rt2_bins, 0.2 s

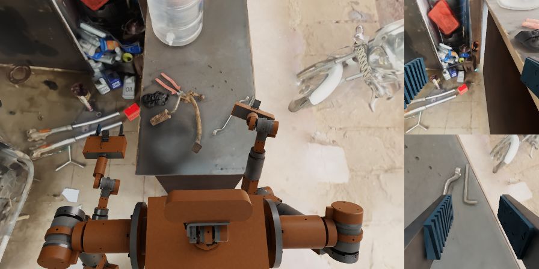R 498 -225 156, 55 -21 -81, -39 -92 -3, 41. L 460 401 79, 92 2 -39, 0 -100 -3, 88. Camera -9 14 1246, 34 -2 -94, -2 -100 1

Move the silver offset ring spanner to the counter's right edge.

0 145 157 105 134 133 124 139 128 128 128 128 128 128 0
